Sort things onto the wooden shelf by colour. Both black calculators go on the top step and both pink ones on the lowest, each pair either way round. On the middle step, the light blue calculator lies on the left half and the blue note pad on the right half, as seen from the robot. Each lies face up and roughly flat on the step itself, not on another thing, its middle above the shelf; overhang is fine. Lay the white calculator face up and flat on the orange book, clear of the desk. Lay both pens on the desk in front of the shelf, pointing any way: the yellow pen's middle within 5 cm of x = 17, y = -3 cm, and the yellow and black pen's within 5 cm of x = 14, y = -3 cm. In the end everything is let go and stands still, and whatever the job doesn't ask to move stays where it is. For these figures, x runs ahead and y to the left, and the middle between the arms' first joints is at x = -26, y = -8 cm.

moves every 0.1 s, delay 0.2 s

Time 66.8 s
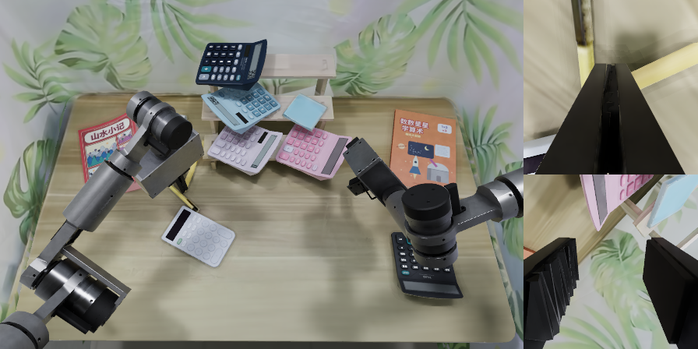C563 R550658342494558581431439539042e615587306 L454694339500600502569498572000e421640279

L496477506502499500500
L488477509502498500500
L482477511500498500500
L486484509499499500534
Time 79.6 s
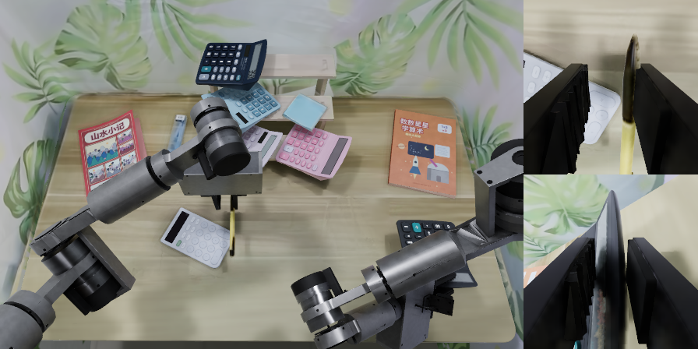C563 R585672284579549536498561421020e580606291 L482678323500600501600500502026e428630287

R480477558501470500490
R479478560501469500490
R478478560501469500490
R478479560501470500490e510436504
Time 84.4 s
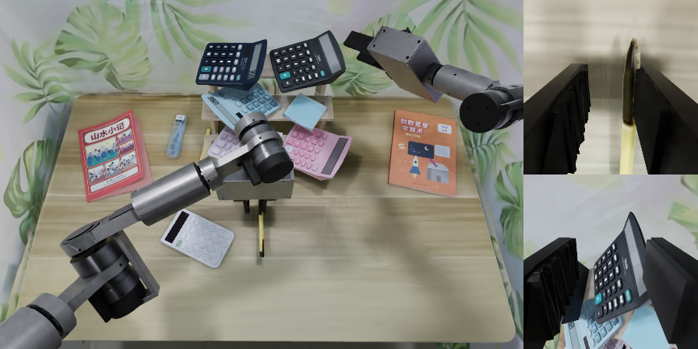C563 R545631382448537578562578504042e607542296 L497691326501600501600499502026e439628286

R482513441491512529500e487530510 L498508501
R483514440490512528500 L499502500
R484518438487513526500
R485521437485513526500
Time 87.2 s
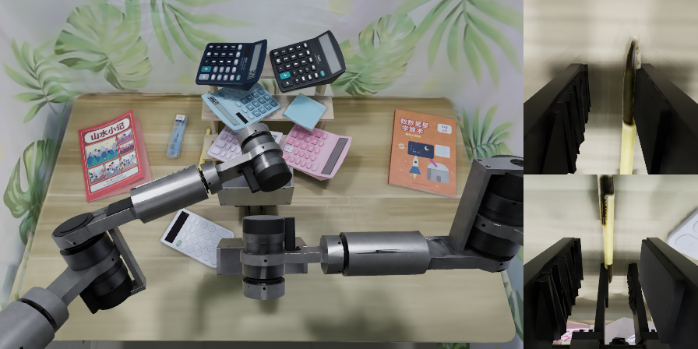C563 R500683305499589546400500499036e570612281 L497696325500600500600500501026e437626288

R500508505
R502515511 L501500500500501500500
R502518512
R501521512
R501517508
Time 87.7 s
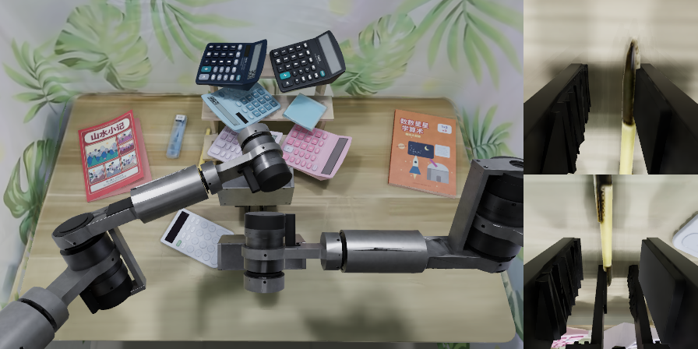C563 R500687308499589546400499499036e571613281 L497696325500600500600500501026e437626288

R501512505
R500506503500499500473
R501501501500499500473
R501500500500500500493
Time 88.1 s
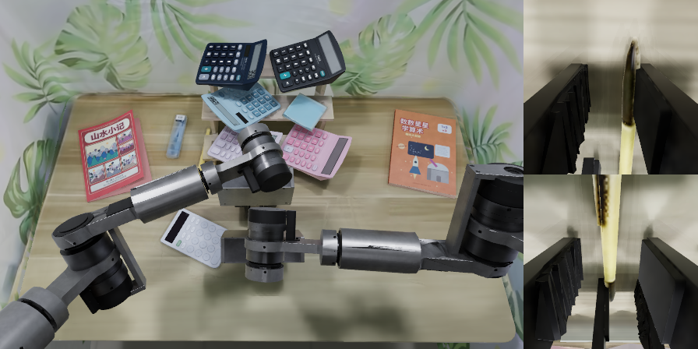C563 R501694312499589546400500499026e571615280 L497696325500600500600500501026e437626288

hold
hold
hold
hold
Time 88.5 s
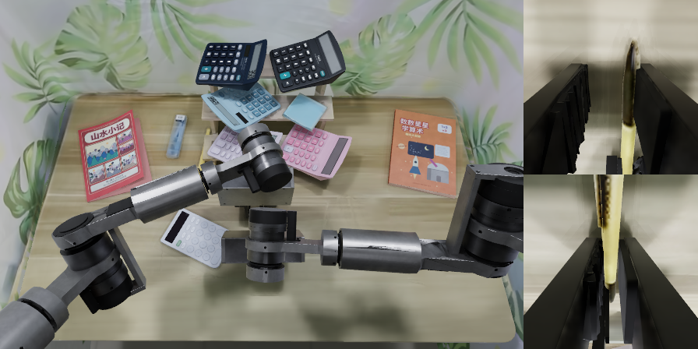C563 R501694312499589546400500499009e571615280 L497696325500600500600500501026e437626288

L500500500500500500508
L500501500500500500508
hold
hold
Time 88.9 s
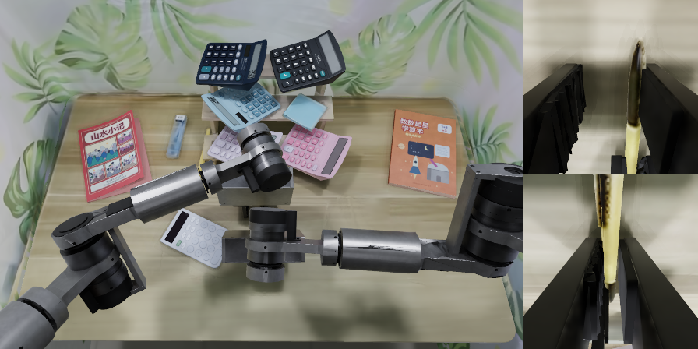C563 R501694312499588547400500499009e571615280 L497696325500600500600500500033e437626288

hold
hold
L500500500500500500510
L500500500500500500510
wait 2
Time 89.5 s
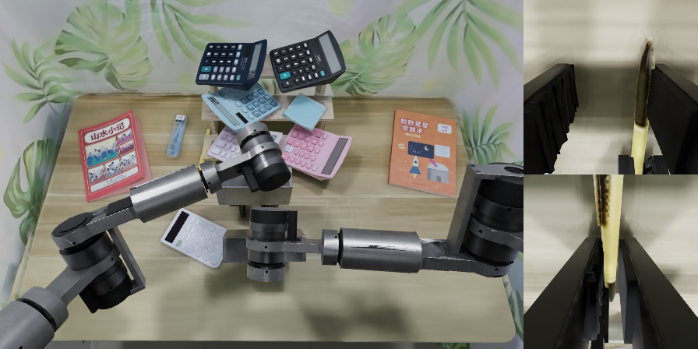C563 R502694313500588547400500499009e571615281 L496697326499600500600501500042e437626288

hold
hold
L500500500500500500512
L500500500500500500512
hold
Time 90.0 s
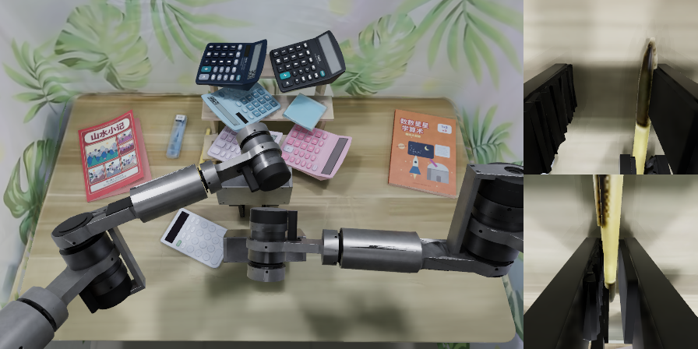C563 R502694313500588547400501499010e572615281 L496697326499600500600501500048e437626288

hold
hold
hold
hold
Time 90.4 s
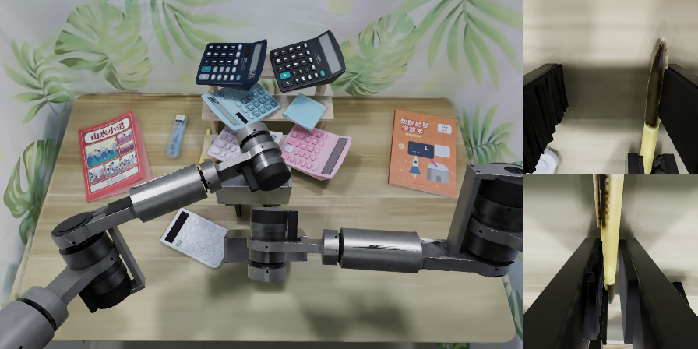C563 R503694313501588547400501499010e572615281 L496697326499600500600501499054e437626288

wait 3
R498500500 L500500499500498500505
L500499499500497500505
L502500499500498500508
L503500500500499500507
R500500500 L500500500500500500500
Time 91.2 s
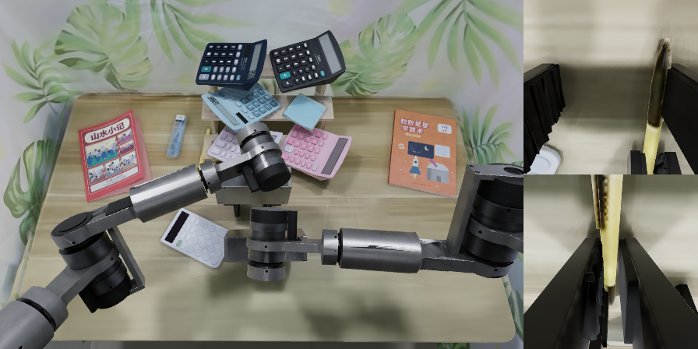C563 R502695313501588547400501499010e571615280 L495696326498600501600502500061e437626288

L500500500500500500500
L505500497
R501500500 L500500500
hold
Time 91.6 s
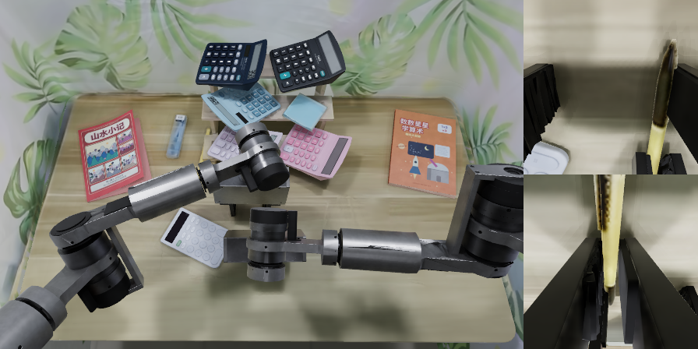C563 R502695313500588547400501499010e572615280 L494696326497600501600503499065e436626288

hold
hold
hold
L501500500500500500490
L500500500500500500490
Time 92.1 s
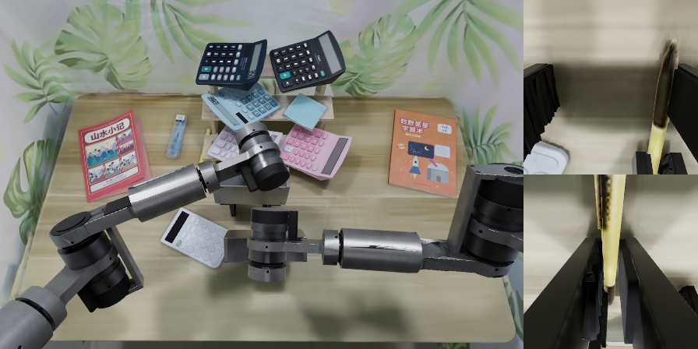C563 R502695313500588547400501499010e572615281 L494696326497600501600503499065e436626288

hold
hold
hold
hold
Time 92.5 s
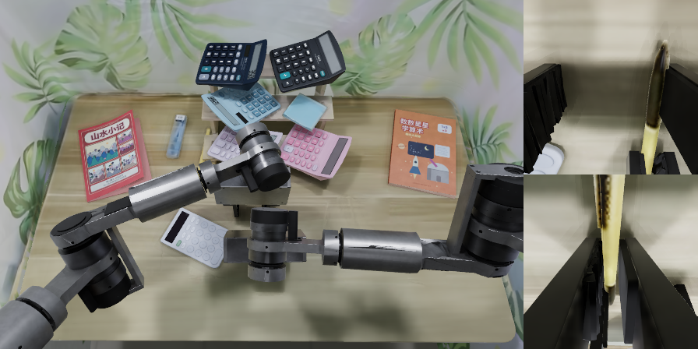C563 R502695313500588547400500499010e572615281 L495696326498600500600502500056e436626288

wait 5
L500499500
hold
hold
hold
L501498500
L500498500
hold
L500499500
L500498500
L500498500
hold
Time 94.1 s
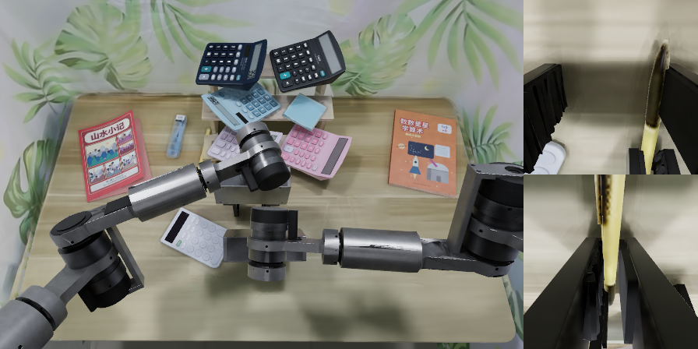C563 R502694313500588547400500499010e572615281 L495696326497600500600503499056e436626288

L500499500
hold
L501499500
hold
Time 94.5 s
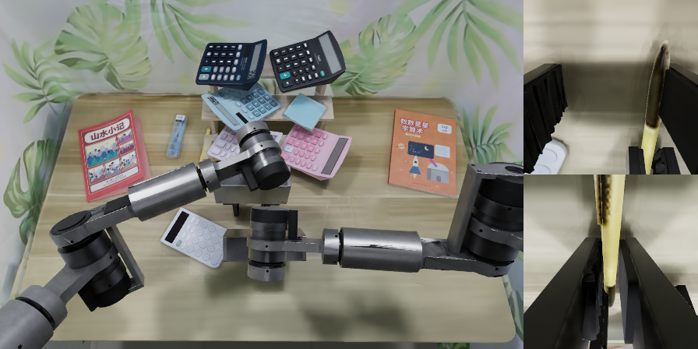C563 R502694313500588547400500499010e572615281 L495695326497600500600503499056e436626288

L500499500
hold
hold
L500499500
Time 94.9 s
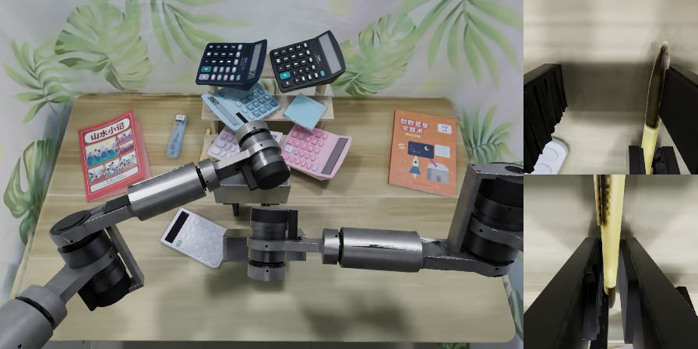C563 R502694313500588547400500499010e572615281 L495695326497600500600503500056e436625288

hold
hold
hold
hold
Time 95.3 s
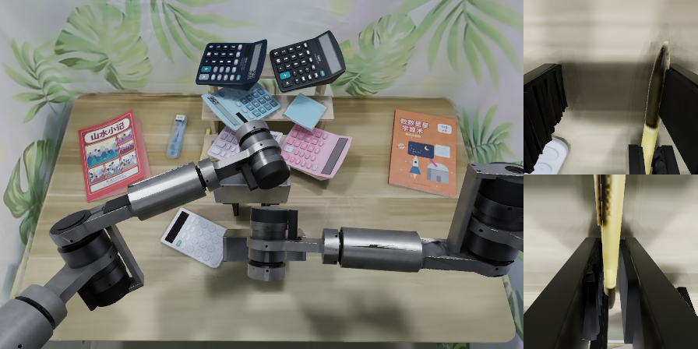C563 R502694313500588547400500499010e572615281 L495695326497600500600503500056e436625289

hold
hold
hold
hold
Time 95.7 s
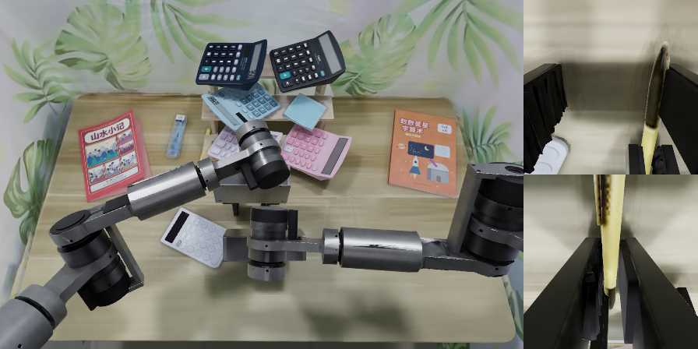C563 R502694313500588547400500499010e572615281 L494695326498600500600502500056e436625289

hold
R500500497
R500500494
R500500492
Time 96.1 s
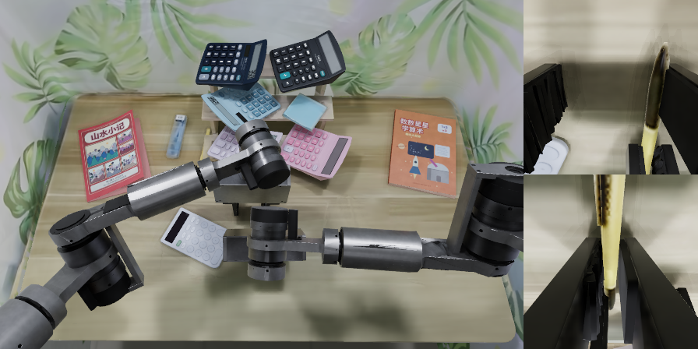C563 R502694313500588547400500499010e572615281 L495694326498600500600502499056e436625289

R499500490
R499500490
R500500491
R500501494
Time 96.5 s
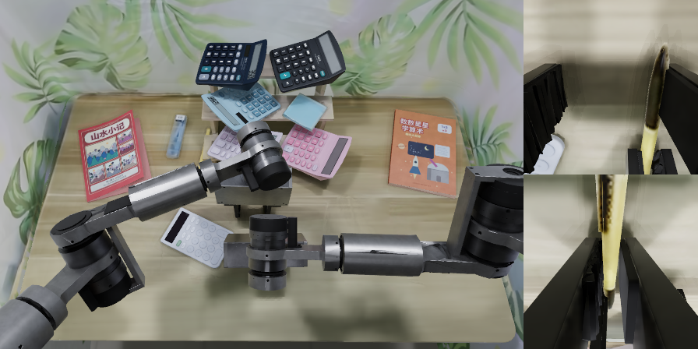C563 R502694310500588548400501499010e572616280 L495695325498600499600502498055e437625288

R499501494
R499500493
R499500493
R500500493
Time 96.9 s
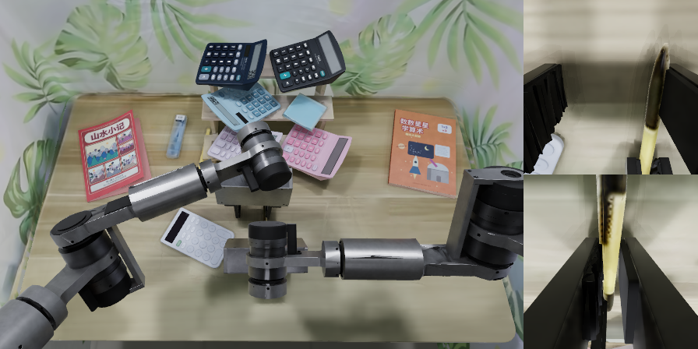C563 R502694308500588548400500500010e572616280 L496695324498600499600502497056e437626288

R500501493
R499501493
R498500493 L499500502
R499500495 L499500502
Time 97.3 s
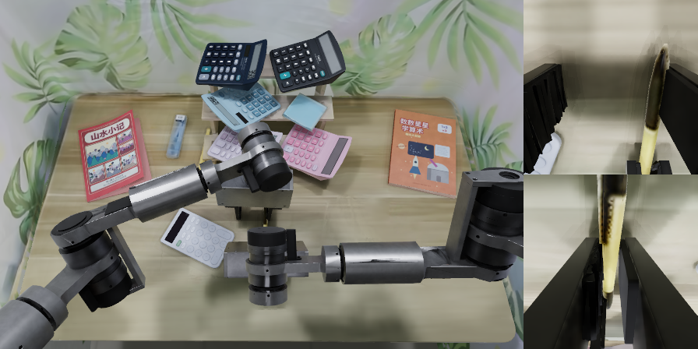C563 R503693307500587549400501499010e572616280 L496695323498600498600502496056e437626288

R500501495 L499499503
R500501494 L499499503
R499501494 L499499503
R500500500 L499499503
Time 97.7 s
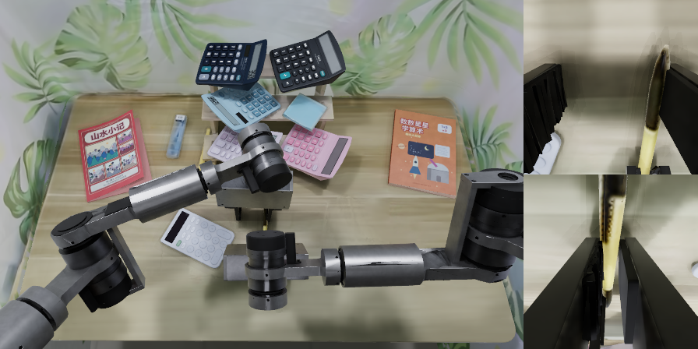C563 R502693306500587549400501499010e571616279 L496695323498600498600502496056e437626288

R500500500 L499499503
R500501497 L499499503
R499501497 L499499503
R499500497 L499499503
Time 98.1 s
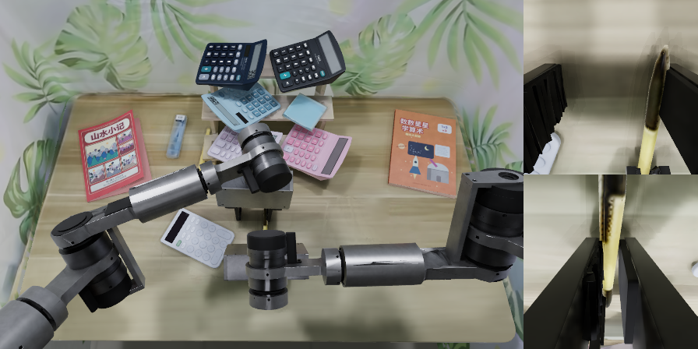C563 R502693306500587549400501499010e572616280 L496695323498600498600502496056e437626288

R499500498 L500499503
R500501498 L499499503
R500501497 L499499503
R499501497 L499499502
R499501497 L499499502
R500501497 L499499503
R500501498 L499499503
R500500497 L500499503
R500500497 L499499503
R499501497 L499499503
R499501497 L499499503
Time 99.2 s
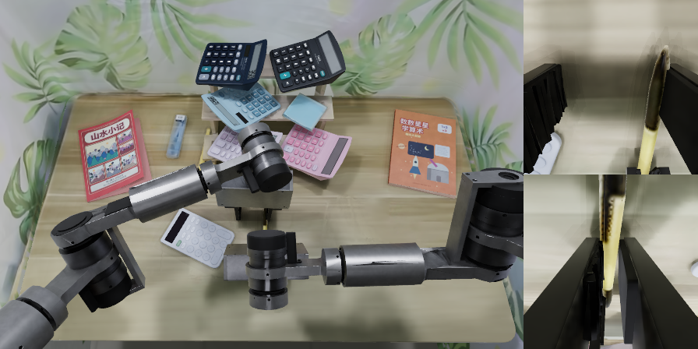C563 R502693306500587549400501499010e572616280 L496695323498600498600502496056e437626288

R500501497 L499499503
R500501497 L499499503
R499501497 L499499503
R499501498 L500499503
R500501497 L499499503
R500501497 L499499503
R499501497 L499499502
R500501497 L499499502
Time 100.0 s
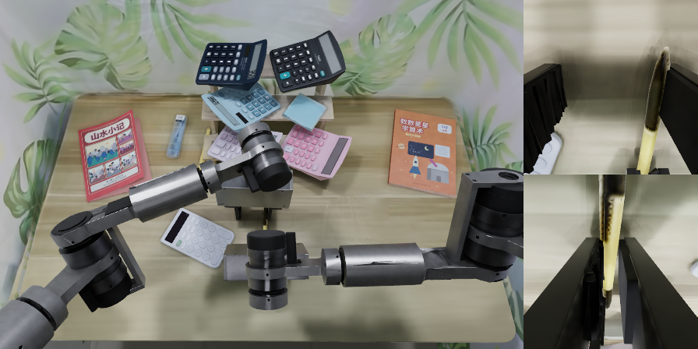C563 R502693306500587549400501499009e571616280 L496695323498600498600502496056e437626288

R500500497 L500499503
R499500498 L500499503
R500501497 L498499503
R500501497 L499499503
L501499502
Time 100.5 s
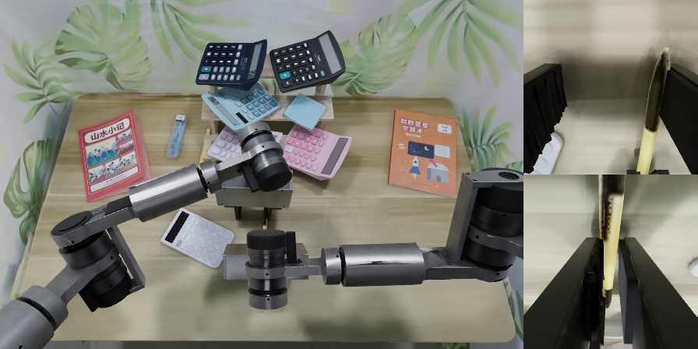C563 R502693305500587549400500499010e571616280 L496695324498600499600502496056e437626288

L500499502
L500499502
hold
hold
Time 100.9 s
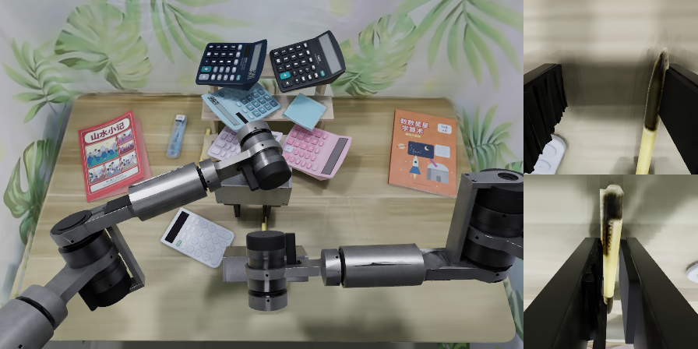C563 R502693304500588548400500499010e571617279 L495694325498600500600502497056e437625288

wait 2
L500499501
L500499502
hold
L500500500
hold
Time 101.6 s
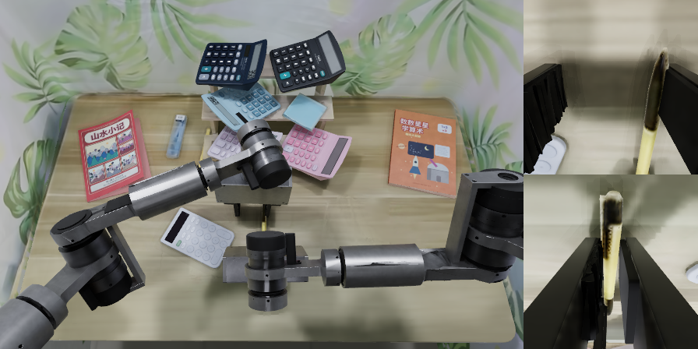C563 R502693304500588548400500499010e571617279 L495694325498600500600502497056e437625289

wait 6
R500500499501500500511
R500501499501500500511
hold
hold
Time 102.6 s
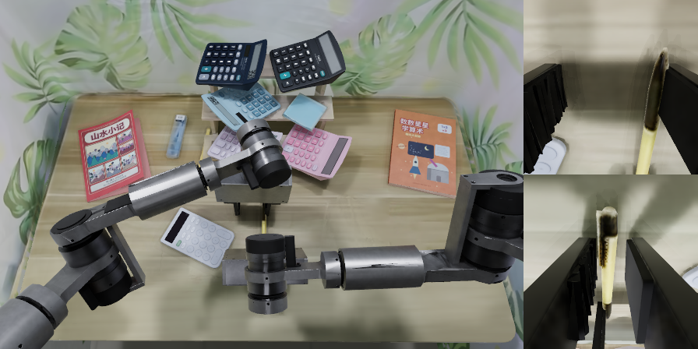C563 R502694303499588547400500498020e571617279 L495694326498600500600502498056e437625289

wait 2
R500500506
R500500510
R500500510
R500500506
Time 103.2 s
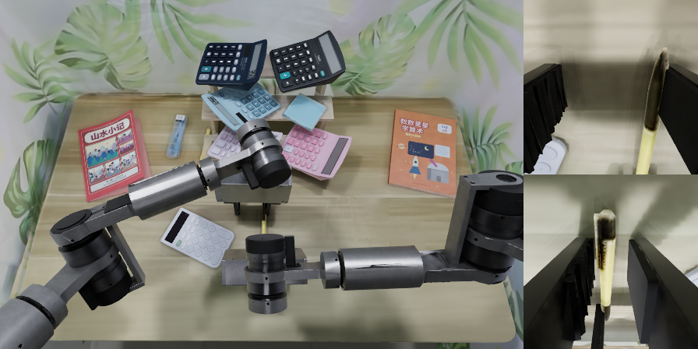C563 R501694304499588547400500498021e571617279 L495694326498600500600502498056e437625289

R500500505
R500500507
R501499508
R501500507
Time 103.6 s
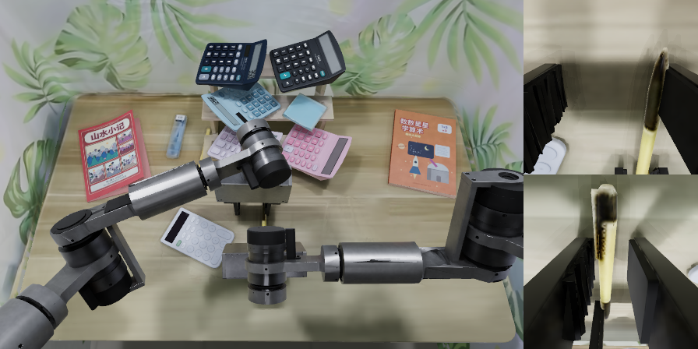C563 R501694307499588547400500498021e571616279 L495694326498600500600502498056e437625289

R500500506
R500500505
R500500505
R500500504
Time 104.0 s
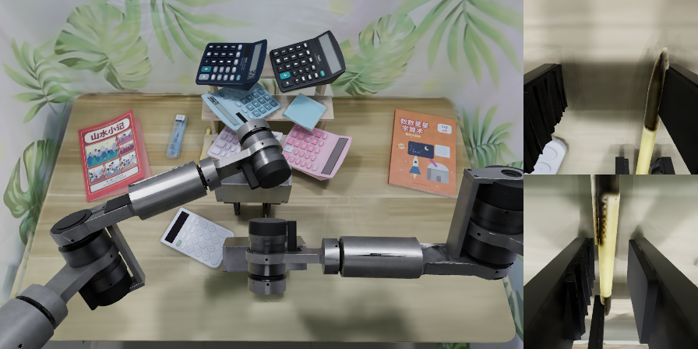C563 R502694309499588547400500498021e572616280 L495694326498600500600502498056e437625289

R500500503
R500500503
R500500504
R500500504
